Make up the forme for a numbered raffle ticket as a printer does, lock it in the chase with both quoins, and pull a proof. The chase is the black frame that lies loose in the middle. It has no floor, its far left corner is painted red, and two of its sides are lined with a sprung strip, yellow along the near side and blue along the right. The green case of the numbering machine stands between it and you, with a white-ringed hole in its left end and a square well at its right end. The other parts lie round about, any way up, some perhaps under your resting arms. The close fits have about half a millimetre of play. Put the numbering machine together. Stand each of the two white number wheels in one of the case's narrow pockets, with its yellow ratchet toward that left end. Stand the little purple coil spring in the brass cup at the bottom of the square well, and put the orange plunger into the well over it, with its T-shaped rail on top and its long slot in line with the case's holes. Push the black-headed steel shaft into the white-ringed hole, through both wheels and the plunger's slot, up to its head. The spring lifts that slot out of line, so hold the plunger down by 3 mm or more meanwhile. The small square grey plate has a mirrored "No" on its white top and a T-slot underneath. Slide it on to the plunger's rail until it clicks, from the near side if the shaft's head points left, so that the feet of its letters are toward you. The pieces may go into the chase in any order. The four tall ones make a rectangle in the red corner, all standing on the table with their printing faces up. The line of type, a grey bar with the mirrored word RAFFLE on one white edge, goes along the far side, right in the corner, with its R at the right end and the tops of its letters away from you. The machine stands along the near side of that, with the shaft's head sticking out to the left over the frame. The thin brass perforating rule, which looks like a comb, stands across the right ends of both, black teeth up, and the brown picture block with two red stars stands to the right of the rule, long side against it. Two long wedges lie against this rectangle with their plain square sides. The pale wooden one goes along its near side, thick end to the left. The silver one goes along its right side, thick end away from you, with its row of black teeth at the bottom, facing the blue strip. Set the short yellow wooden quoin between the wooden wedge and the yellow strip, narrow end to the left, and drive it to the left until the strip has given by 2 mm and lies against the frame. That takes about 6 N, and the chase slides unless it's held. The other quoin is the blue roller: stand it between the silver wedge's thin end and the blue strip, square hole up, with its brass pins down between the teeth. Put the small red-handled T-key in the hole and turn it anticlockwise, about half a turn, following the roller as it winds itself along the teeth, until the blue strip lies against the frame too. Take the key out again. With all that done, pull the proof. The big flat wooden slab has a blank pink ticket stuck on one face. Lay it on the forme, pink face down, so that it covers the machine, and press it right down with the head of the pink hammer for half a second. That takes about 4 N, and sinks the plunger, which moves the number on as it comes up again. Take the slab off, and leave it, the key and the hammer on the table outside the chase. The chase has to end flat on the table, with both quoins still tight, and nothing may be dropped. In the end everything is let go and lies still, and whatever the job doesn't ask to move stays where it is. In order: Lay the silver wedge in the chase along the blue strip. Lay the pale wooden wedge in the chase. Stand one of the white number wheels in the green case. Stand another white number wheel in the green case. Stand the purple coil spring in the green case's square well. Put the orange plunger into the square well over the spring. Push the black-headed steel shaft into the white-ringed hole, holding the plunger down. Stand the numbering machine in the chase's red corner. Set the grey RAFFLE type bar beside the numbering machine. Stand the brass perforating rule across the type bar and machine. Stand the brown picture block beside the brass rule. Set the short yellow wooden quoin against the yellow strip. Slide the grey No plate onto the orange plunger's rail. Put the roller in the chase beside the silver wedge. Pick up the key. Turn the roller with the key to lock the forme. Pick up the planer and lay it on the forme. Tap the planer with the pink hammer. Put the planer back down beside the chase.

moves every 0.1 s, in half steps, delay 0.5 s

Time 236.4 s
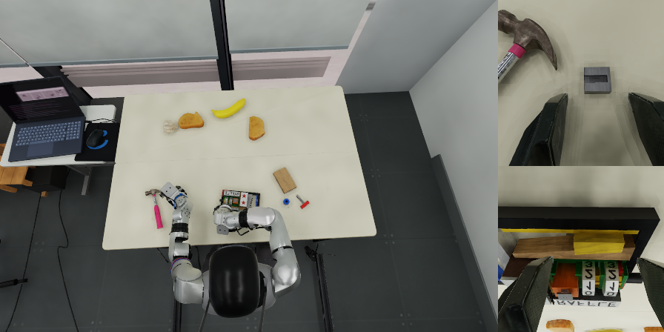C570 R478770301509593534401504514067e516709281 L411774323445565552568499574047e438731255

R490478495502496506500 L497504508
R490480497502496506500e500476506 L496504506
R486484499500496506500e496480504 L498504504500502502494
R486492495500496506500 L500502504500502502494
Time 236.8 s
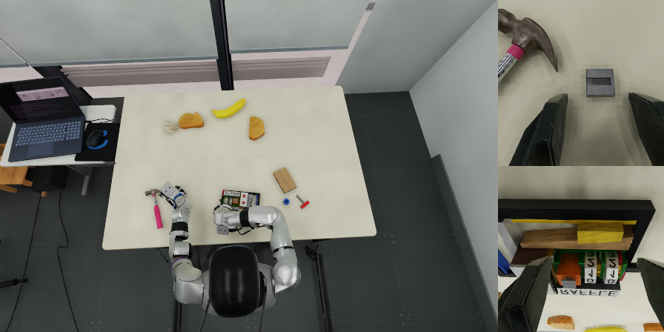C570 R479767301509594534401505514067e518707282 L410775324445565552567499574047e438730257

R486498495500496506500 L502500504
R486496497500496506500
R486496497500496506500
R484496497500496506500
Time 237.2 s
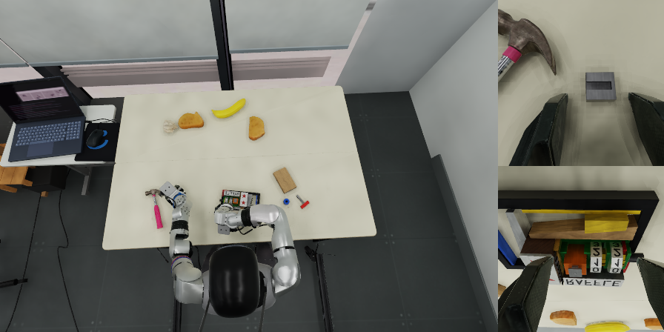C570 R480764301510593535401505514067e519705282 L409776324445565552567499574045e438730258

R486496499 L504500500500500502468
R490498499 L502500500500500500468
R494498500 L502500500500500500481
R496498500 L500500500500500500489
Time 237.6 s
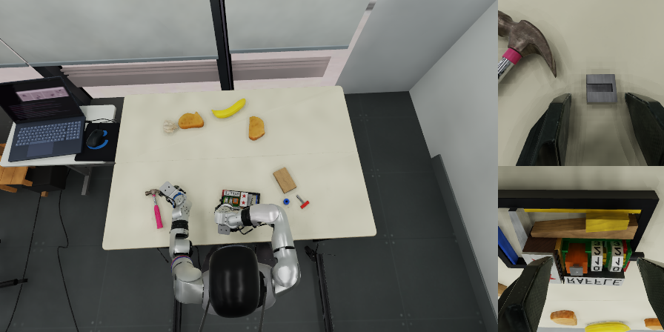C570 R480764301509594534401504514067e519704283 L409776325444565552568499574042e439729258

L498500500500500500489
L500500500500500500489
hold
hold
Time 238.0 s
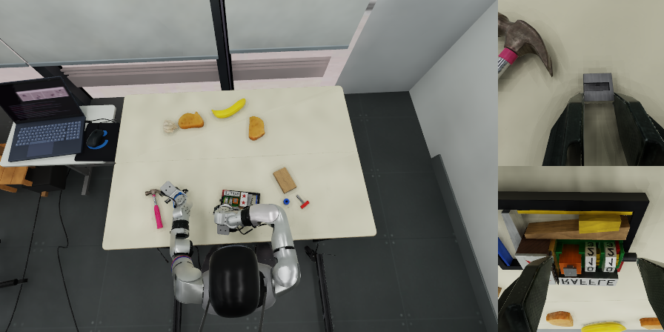C570 R479764300507594534401503513067e518704283 L410776325445565552568499573021e439729258

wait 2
R504494500495506510474 L500484500
R508490501488512521474 L500468500
R510486497482516531485 L520454495505508488490
R509486493477518537500 L541450491510516479490
R507484490477518538500 L563456490512524469490
R509484493477518538500 L573460495516526465490
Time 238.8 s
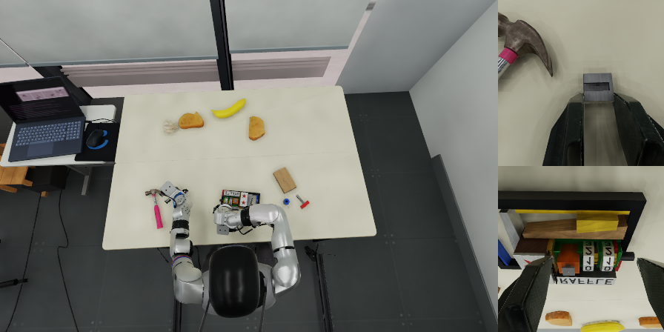C570 R478764301506594534401501513056e520704283 L410775325444565552568500573021e438730257

R507484492477518538500 L573468491517526461490
R503482492477516540500 L571468489517526461490
R503480492477516540500 L571466489517526461490
R503480492477516540500 L571468489517526461490
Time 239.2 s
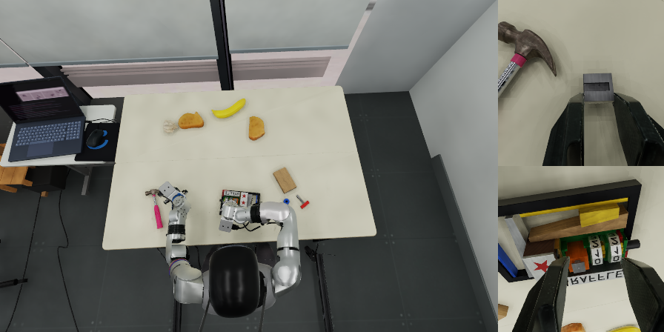C570 R481761301491597524405484526041e529704283 L415768323454567558573493568021e435731252

R502480494479516541500 L571468487517526461490
R504480496479518539500 L569468485517526461490
R504478494479518541500 L569466485517526461490
R506478496477518540500 L567468485517526463490
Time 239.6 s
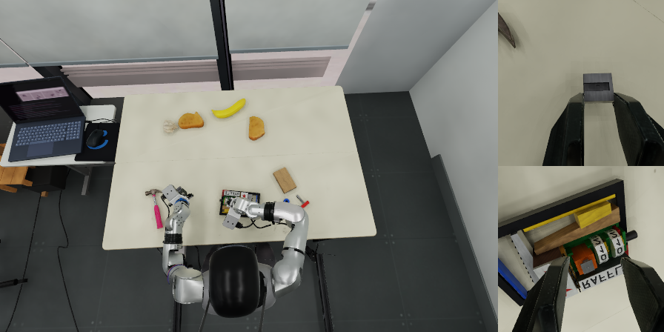C570 R484759301471595513414468541041e540706281 L427764320478570568579472554021e433733245

R506476496479518541500 L567468485517526461490
R506478498479518541500 L567468483517526461490
R508478499479518541500 L568468481515524461490
R508478501477518540500 L568466481515524461490
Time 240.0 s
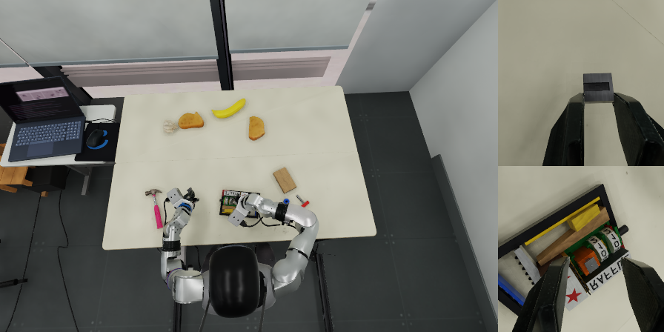C570 R485757301452587506428457555041e548707277 L439760318504566575578451538021e432734240

R510478501479520541500 L570466481515526461490
R510478501479520541500 L568468481515526461490
R512478501479520541500 L570470479515526459490e521514493
R510476503479520541500 L570472477513526459490e524514496
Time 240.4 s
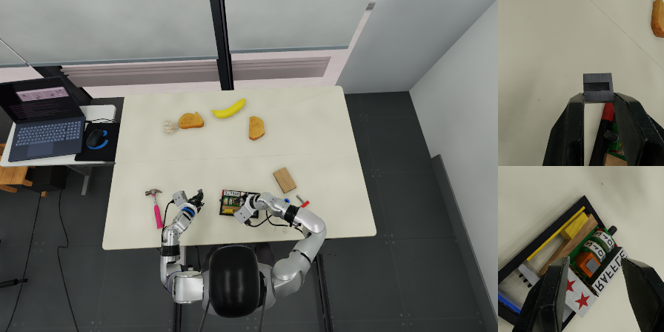C570 R487754300434575503446450568041e554710272 L451756315529556578571433521021e432735237

R514478503479520539500 L564474476511524463490
R514478503479520541500 L558476478511524465490
R516478503479520541500e508528470 L564476478513524463490
R516478503479520541500 L566476479513526463490
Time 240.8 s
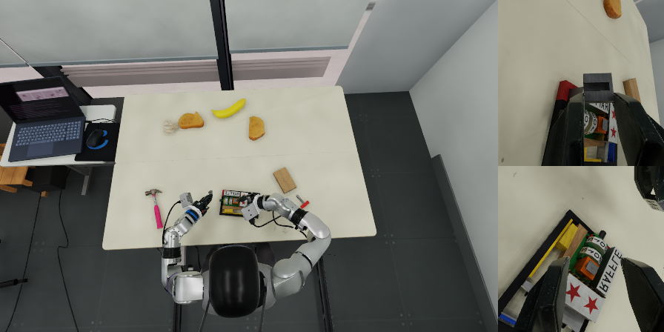C570 R489752300419558503467450580041e558712268 L464751312553540575557418503021e433736235

R514476505479520539500 L564478478513524463490
R514478505482518535500 L558482480510522467490
R510484501486514527500 L543490485506516474490
R510486499484514529500 L525504492505510484490
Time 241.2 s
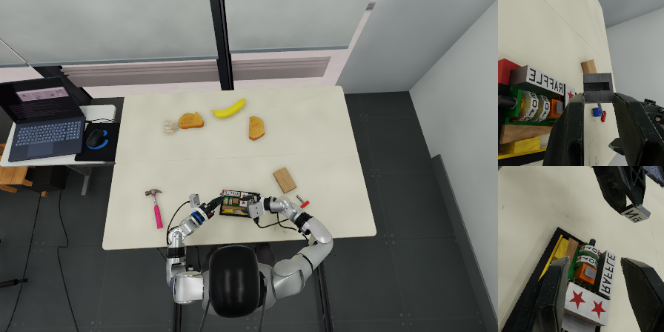C570 R491749301408540507488456589041e559716263 L475746309570521568538408489021e437738236

R512486499484514531500 L512518495503504490490
R510490501486512527500 L504520498501502492490
R514492501486514529500 L502510500500500494490
R516496499482516533500
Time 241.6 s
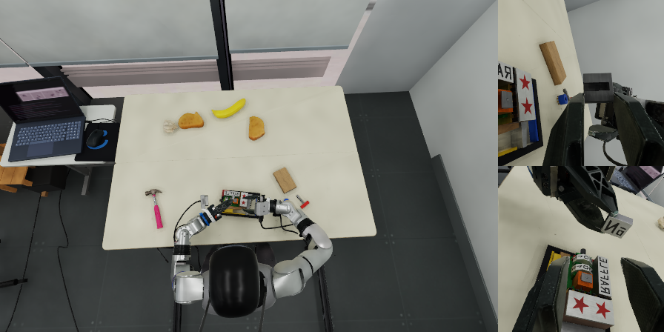C570 R493747301404522514506465593041e560720259 L486743305581503558518404479021e439738237

R512504497484512525500
R508510499491506513500 L500496500
R506516496496502506500 L498496500
R504518494496502506500 L498496500
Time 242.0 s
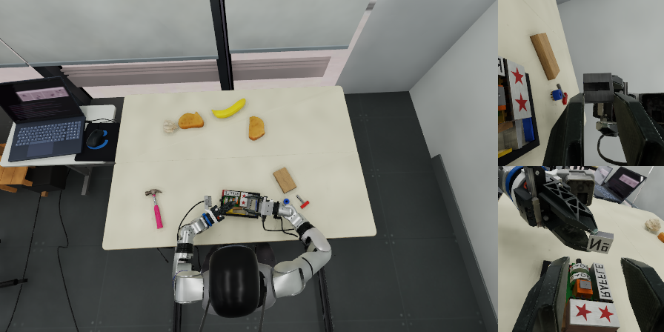C570 R494745302403508521518474595041e559723256 L487746305583500555515404477021e440739238

R502514494
R502508494 L500496500
R503504492
R503504492
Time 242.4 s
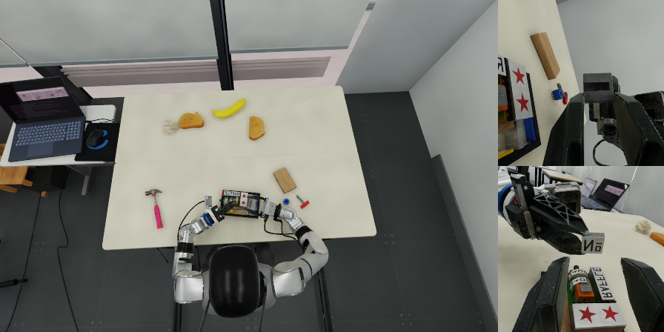C570 R495746303404499526526482595041e557726255 L487746305583499556515404477021e440739238

R503504492
R503504492
R500502494
R498500494
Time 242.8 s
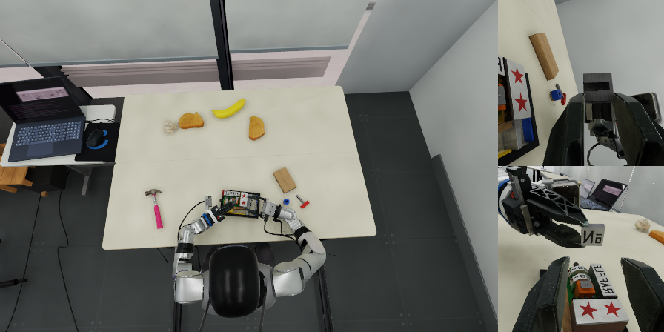C570 R496747303404498527527483595041e556727255 L487746305583498556514404477021e440739238

R498500496
hold
hold
hold
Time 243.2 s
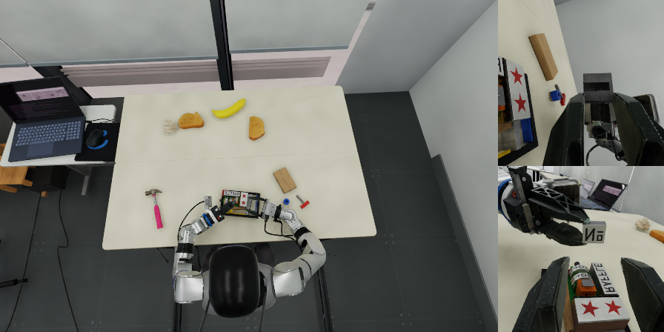C570 R496748302404498527527484595041e556727254 L487746305583498556513404477021e440739238

R489498507500502500508
R479494515500502500508
R469492514500500500505
R467494510
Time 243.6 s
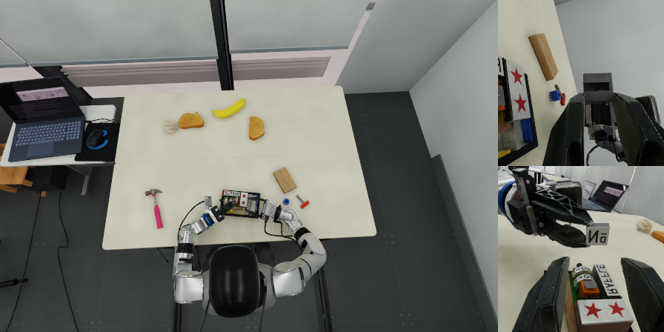C570 R496748302404498527527484595041e556727254 L487746305583498556513404477021e440739238

R478498504
R480500503
R482498505
R478498504
R480498505
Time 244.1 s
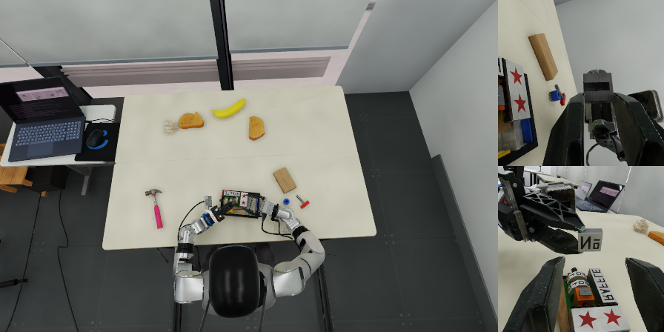C570 R492747304404497529529485595048e555728256 L487746305583498556513404477021e440739238

R480500505
R478500504
R484498503
R490498501
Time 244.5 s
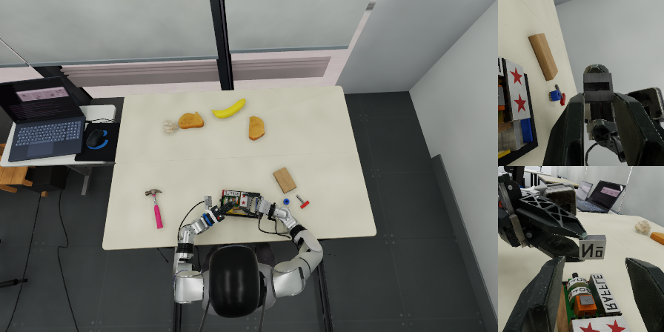C570 R490746305404497529529486595048e553728257 L487746305583498556513404477021e440739238

R494498502
R494496500504498498462
R494498500502498498462
R494496500502498500475
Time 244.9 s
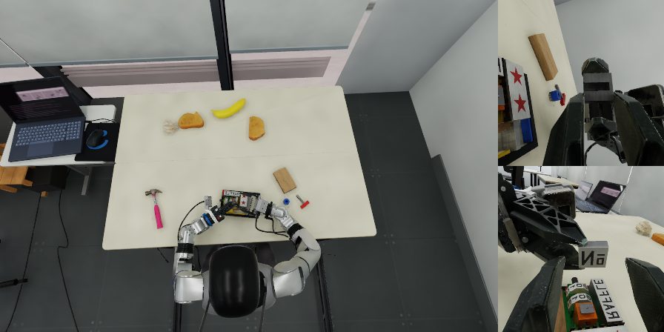C570 R487747306404497529529486595048e552729258 L487746305583498556513404477021e440739238

R496496502502498500490
R498498500502500500490
R498498500502500500490
hold
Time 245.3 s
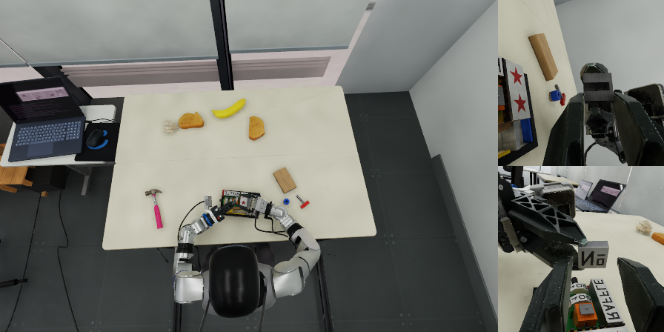C570 R487747306404498528528485595021e552729258 L487746305583498556513404477021e440739238

hold
hold
hold
R498498500500500502514
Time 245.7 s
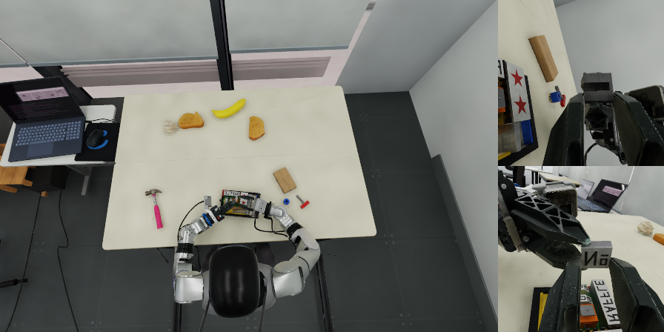C570 R486747306404498528528484595021e551729258 L487746305582498557514404477021e440739238

R498498500500500502508
hold
R504502500 L496498504
R502502500 L496498504
L496498504
L498498502
L498500502
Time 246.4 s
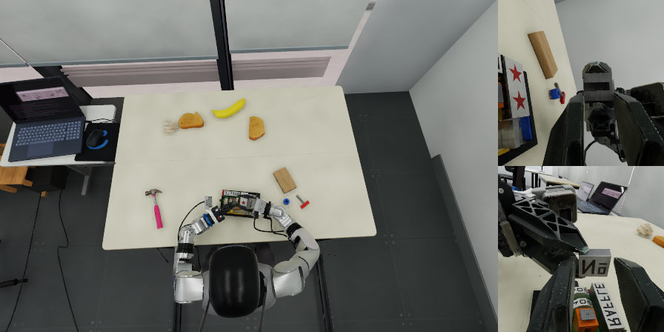C570 R486746306404497528528484595029e551729258 L488746304583498555513403478021e440739238

R498502502
R496502502
R496502502
R496502500
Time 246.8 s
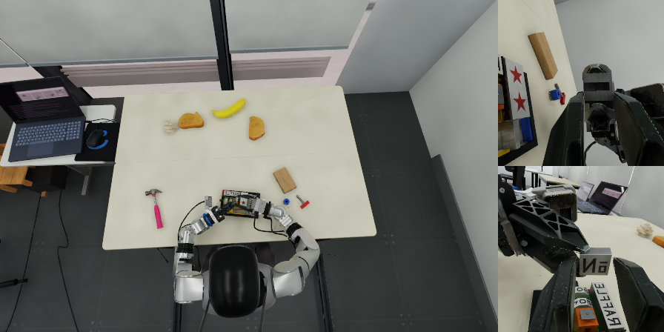C570 R486746306404497528528484595029e551729258 L487746305583498556513404477021e440739238

R496502500
R496500500500500500482
R496500500500500500482
R500500500500500500489
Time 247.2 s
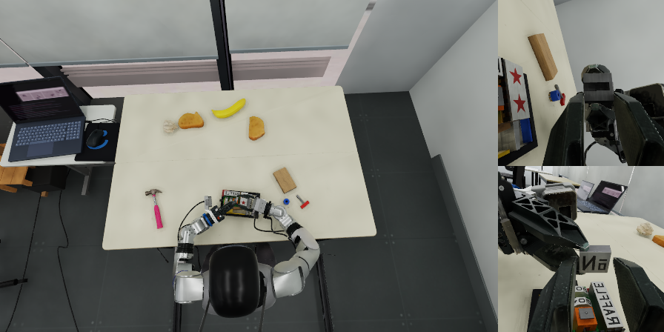C570 R486746306404498528528484595029e551729258 L487746305583498556513404477021e440739238

R500500500500500500490
R500500500500500500490
hold
hold
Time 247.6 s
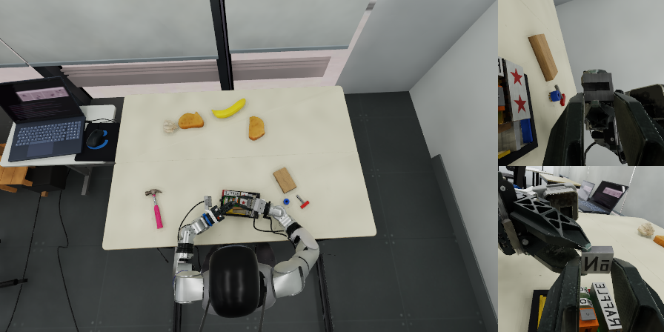C570 R486747306404498527527484595021e551729258 L487746305583498556513404477021e440739238

hold
hold
hold
R500500500500500500514
R500500500500500500506
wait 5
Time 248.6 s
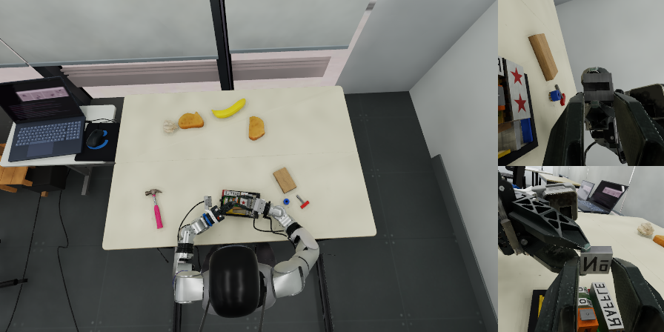C570 R486747306404498528528484595030e551729258 L487746305583498556513404477021e440739238

R502500500
R504500498
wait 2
R504500500500500500483
R504498500500500500483
R502498500500502500490
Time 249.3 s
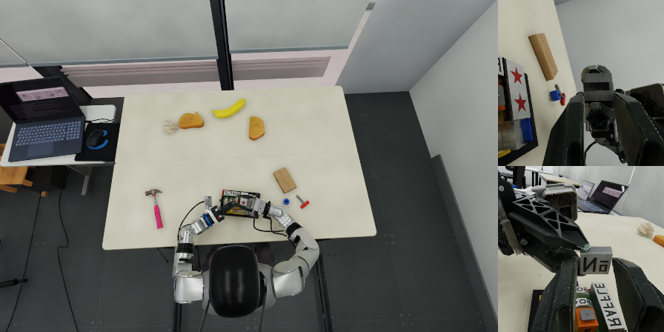C570 R486747306404498527527484595027e551729258 L487746305583498556513404477021e440739238

R502500502500502500490
R502500500500502500490
hold
hold
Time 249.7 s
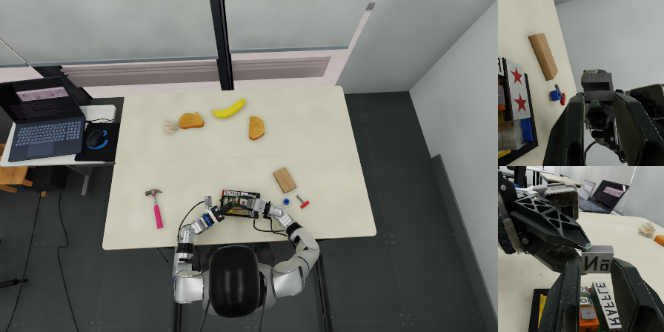C570 R486747306404498527527484595021e551729258 L487746305583498556513404477021e440739238

hold
hold
R500500502500500500514
R500500502500500500507
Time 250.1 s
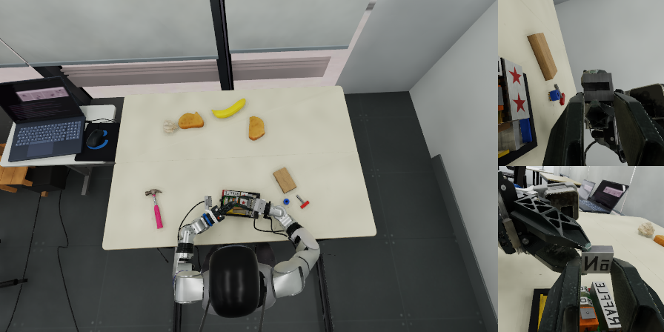C570 R486747306404498527527484595021e551729258 L487746305583498556513404477021e440739238

hold
hold
hold
hold
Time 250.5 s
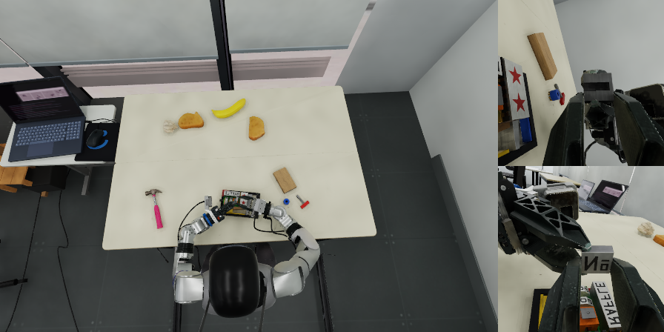C570 R486746306404498528528484595024e551729258 L487746305583498556513404477021e440739238

hold
R500498500
R504498498
hold
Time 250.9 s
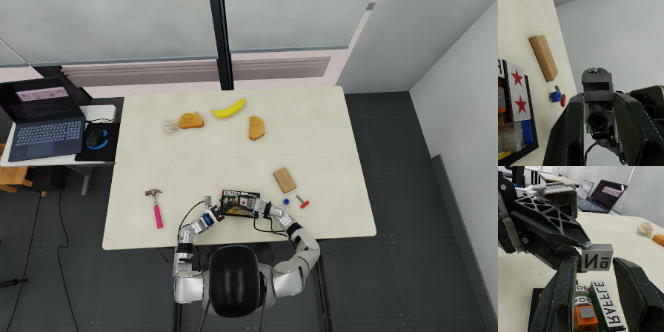C570 R486747306404498528528484595028e551729258 L487746305583498556513404477021e440739238

hold
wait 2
R500502498500500500482
R500502500500500500482
R500502502500500500490
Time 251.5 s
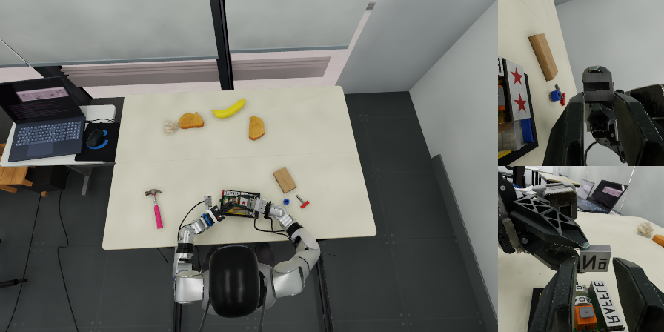C570 R486746306404498528528484595028e552729258 L487746305583498556513404477021e440739238

R500502500500500500490
R500502500500500500490
R500500500
hold
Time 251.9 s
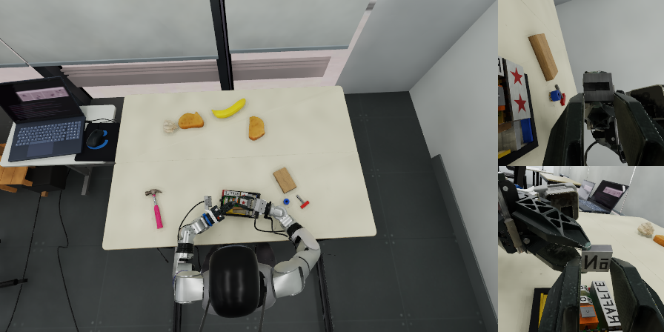C570 R486746305404498527527484595021e552729258 L487746305583498556513404477021e440739238

hold
hold
R500500502 L500498500500500500514
L500498500500500500512
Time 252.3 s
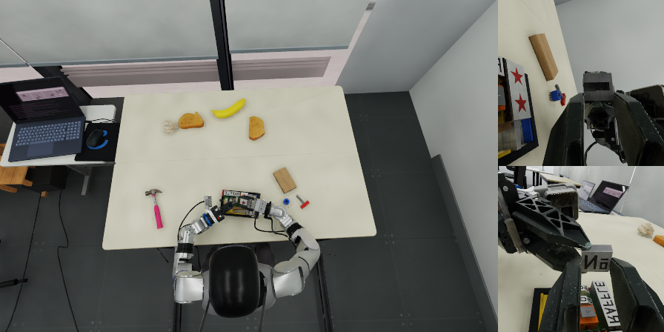C570 R486746305404498527527484595021e552729258 L487746305583498556513404477021e440739238

L489500491500500500508
L475500484
L462498475
L456494471
L462498477514504507500
L467502486525508516500
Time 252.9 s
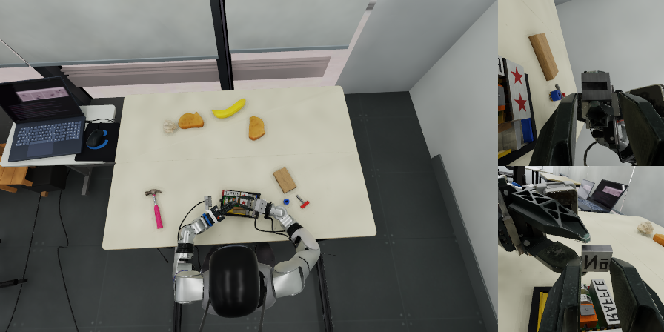C570 R487747306404498528528484595021e552729258 L487746305583499556514404477032e439738237

R498502498505494490490 L478512494534512526513
R496506494512486479490 L484516499534512528513
R497514490516478469490 L488520503534512528507
R495520486519476463490 L486522503534512528500
